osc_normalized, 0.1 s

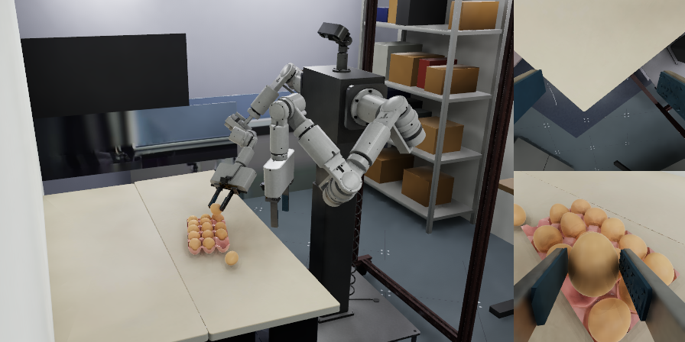R 495 6 104, 64 54 -54, 64 -77 0, 42. L 418 420 237, -4 -4 -100, -65 -76 6, 94. Camera 954 1672 870, -33 -88 -34, -94 35 0

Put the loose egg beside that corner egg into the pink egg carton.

[-0.006, 0.020, -0.012, 0.014, -0.017, -0.001, 0.16, 0.000, 0.000, 0.000, 0.000, 0.000, 0.000, -1.00]
